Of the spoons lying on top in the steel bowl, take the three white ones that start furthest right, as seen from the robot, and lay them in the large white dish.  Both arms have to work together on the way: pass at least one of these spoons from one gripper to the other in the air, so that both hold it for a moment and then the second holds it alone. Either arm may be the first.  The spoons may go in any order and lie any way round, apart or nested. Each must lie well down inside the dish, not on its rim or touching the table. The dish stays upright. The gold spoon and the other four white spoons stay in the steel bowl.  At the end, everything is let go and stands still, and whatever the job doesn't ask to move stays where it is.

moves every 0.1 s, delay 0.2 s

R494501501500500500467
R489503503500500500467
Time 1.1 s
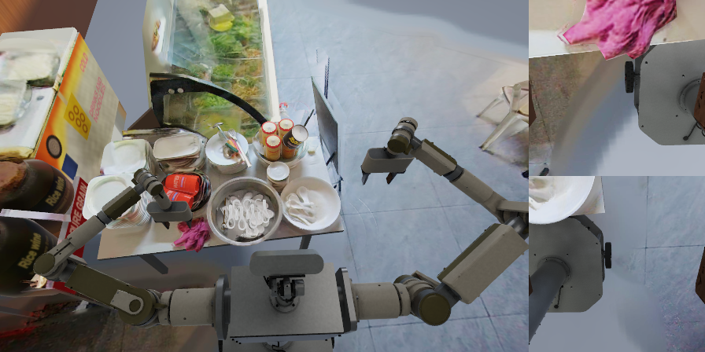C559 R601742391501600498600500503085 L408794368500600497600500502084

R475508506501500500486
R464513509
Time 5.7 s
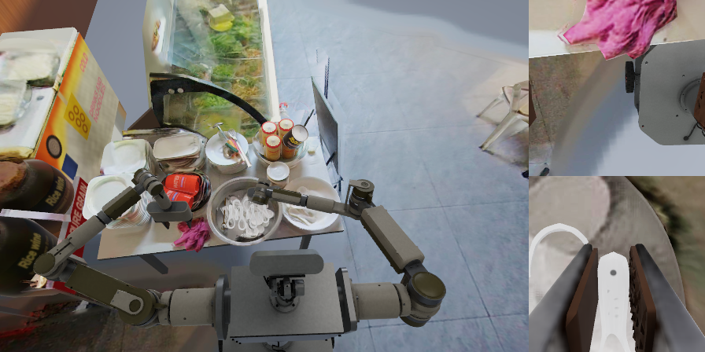C559 R496834417499598520600500507015 L408794368500600497600500502084

R502496500
R504492500
R506484501
R507478501
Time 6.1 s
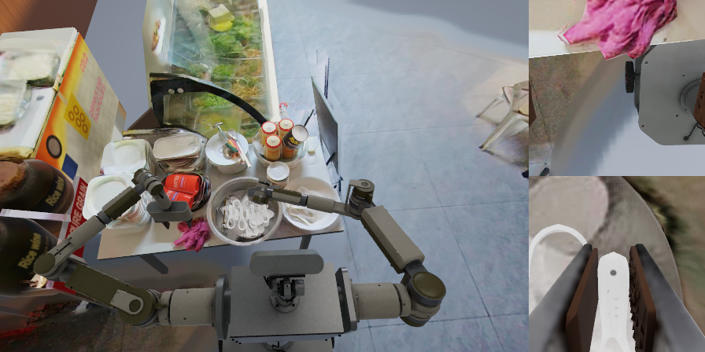C559 R497833417499598520600500507014 L408794368500600497600500502084

R506480502
R504486501
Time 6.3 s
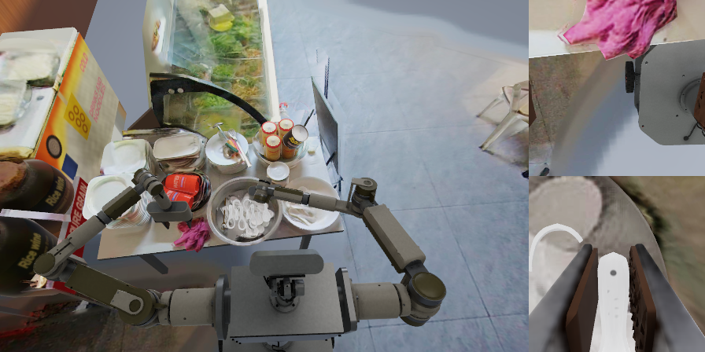C559 R498828417499598520600500507014 L408794368500600497600500502084

R501493501
R500498501
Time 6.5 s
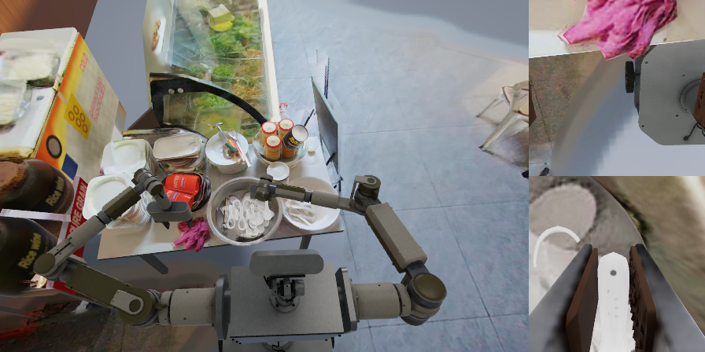C559 R499825417499598520600500507014 L408794368500600497600500502084

hold
hold
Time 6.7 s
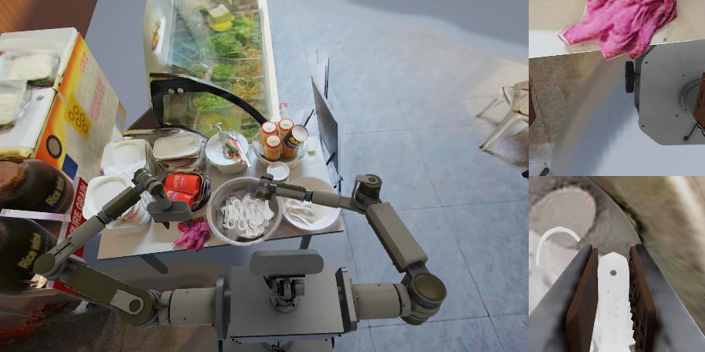C559 R499825417499598520600500507014 L408794368500600497600500502084

R502493500
R503486500
R511472503
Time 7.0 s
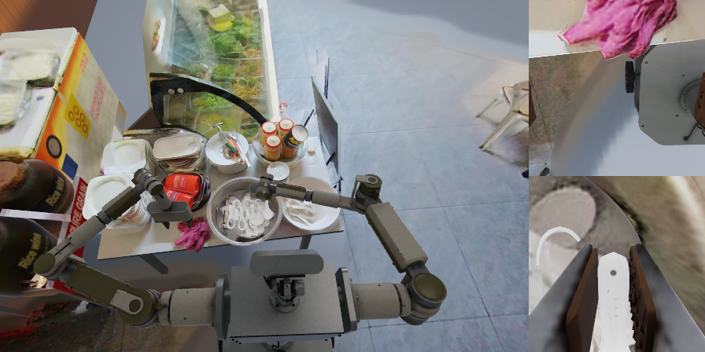C559 R500823417499598520600500507014 L408794368500600497600500502084

R520462505
R540465510501499500490
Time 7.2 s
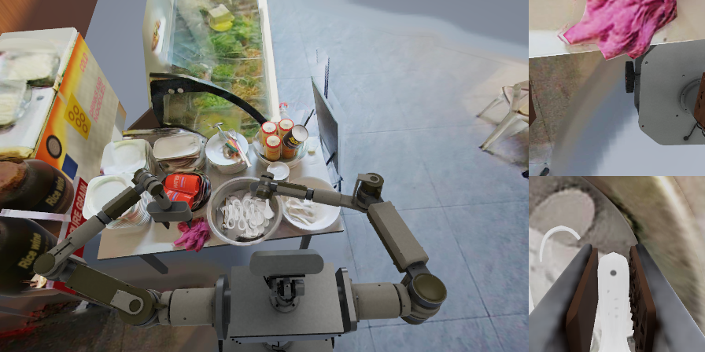C559 R501819417499598519600500507014 L408794368500600497600500502084

R554473512501498500490
R564490514500498500490
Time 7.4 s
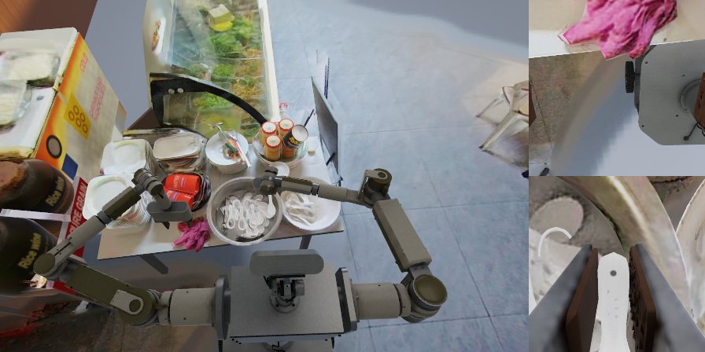C559 R508811419498598520600500508014 L408794368500600497600500502084

R566502514500498500490
R565515512500498500490
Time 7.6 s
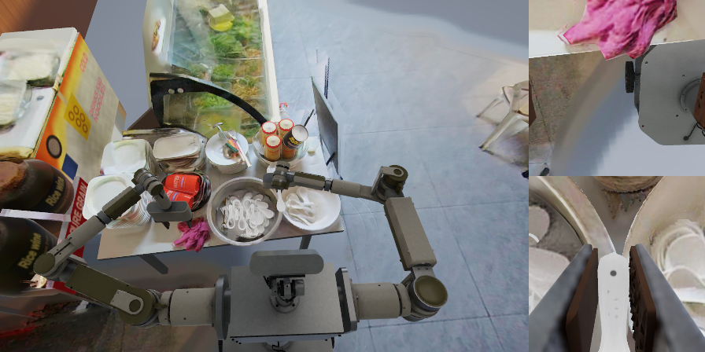C559 R521808422498598520599500510014 L408794368500600497600500502084

R563523511
R560532510500499500490
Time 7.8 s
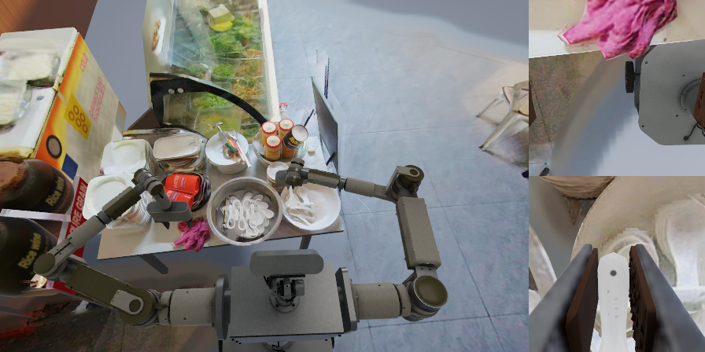C559 R534810425497598520599500512014 L408794368500600497600500502084

R556537509
R547540507
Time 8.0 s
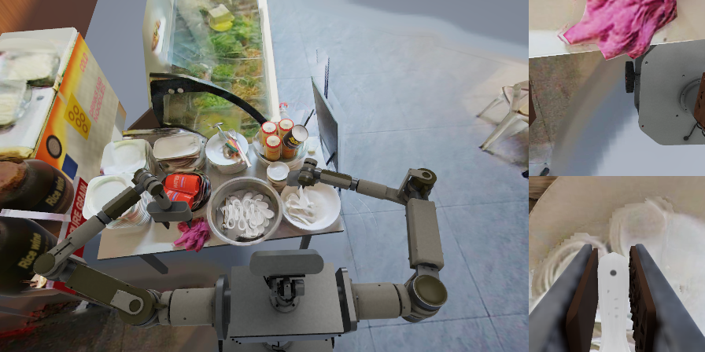C559 R546817428497598521599500513014 L408794368500600497600500502084

R538540505
R524534502
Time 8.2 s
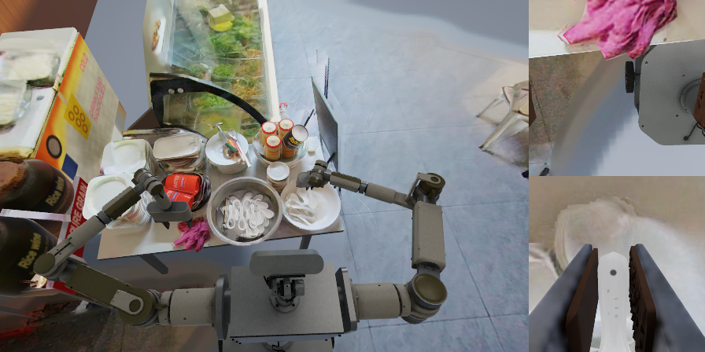C559 R556825430497598521599500514014 L408794368500600497600500502084

R515527501
R507520501
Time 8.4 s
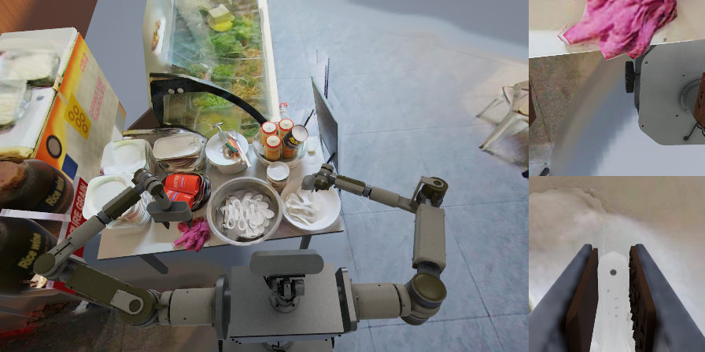C559 R561833430497598520599500514014 L408794368500600497600500502084

R504515500
R502510499
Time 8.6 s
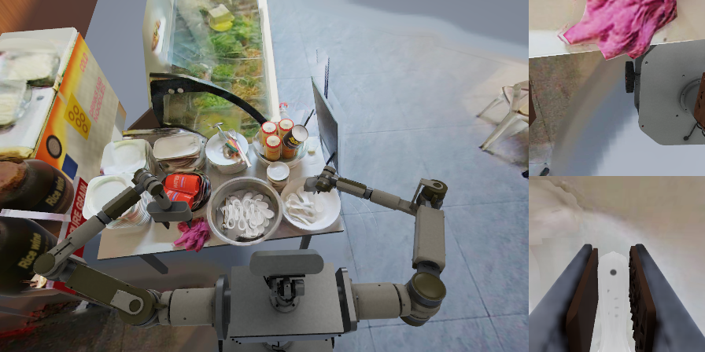C559 R562836431497598520599500514014 L408794368500600497600500502084

R501506499
R500503500500500500515
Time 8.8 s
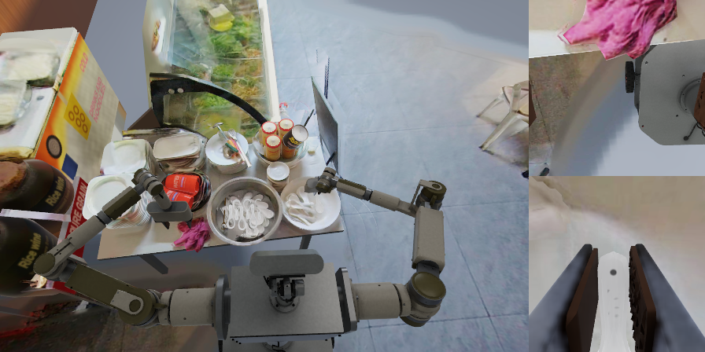C559 R563838431497598520599500514014 L408794368500600497600500502084

R500501500500500500515
R500500500500500500507
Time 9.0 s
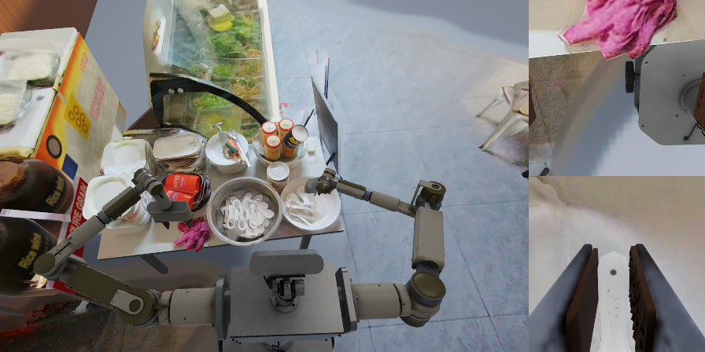C559 R563839431497598520599500513021 L408794368500600497600500502084

hold
hold
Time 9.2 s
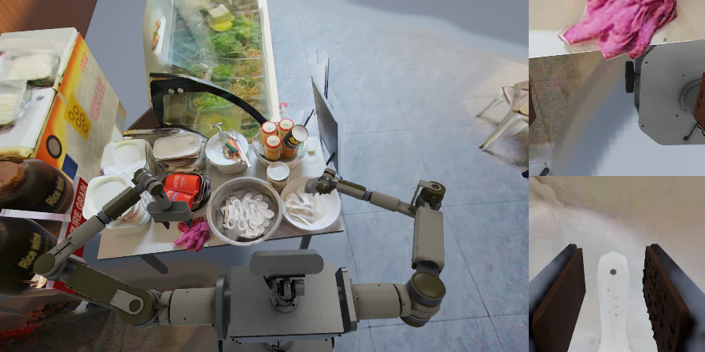C559 R563839431497598520599500513029 L408794368500600497600500502084

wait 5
R499495499
R497490499
R490479498500500500523
